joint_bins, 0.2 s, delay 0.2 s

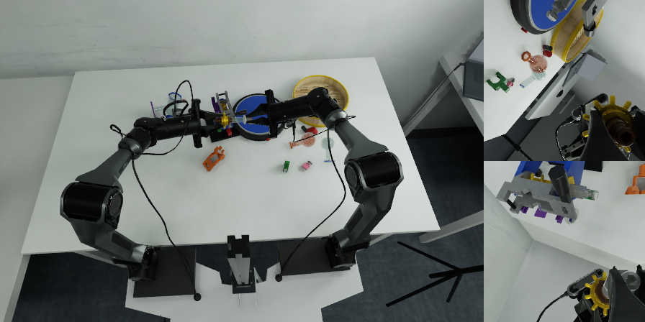R joints 10 100 -75 64 58 58, 371 -53 213, 20 82 -53, -93 -2 -37, 14. L joints -11 93 -60 -86 49 -12, 366 50 222, 38 -85 -37, 62 -7 78, 27. Camera -144 -4 924, 46 -1 -89, -6 -100 -1

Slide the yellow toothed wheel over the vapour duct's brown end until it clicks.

128 128 128 128 128 128 0 128 127 129 128 128 129 102
